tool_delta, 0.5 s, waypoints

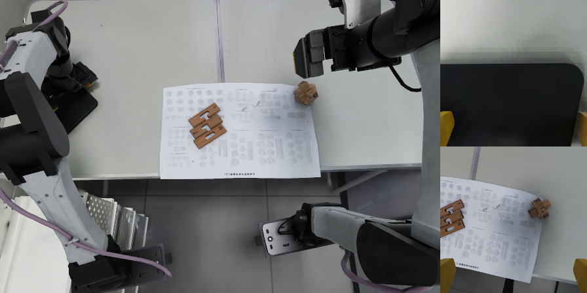R 201 395 309, -12 89 45, 98 2 22, 94. L -397 675 393, -31 95 3, 61 17 77, 94. Camera 696, 2 94 34, 100 -2 0

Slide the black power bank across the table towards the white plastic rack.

R500500500500500500500 L482432506506492472500
